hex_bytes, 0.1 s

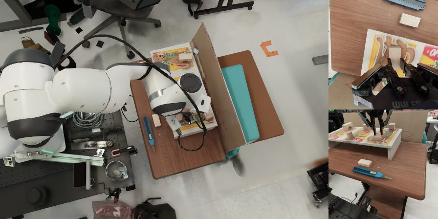R 91 1050 314, 0 100 0, -49 0 87, 27. Camera 1159, 1 95 30, 100 -1 0

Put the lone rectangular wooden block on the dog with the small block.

8088047FE8008028085BE
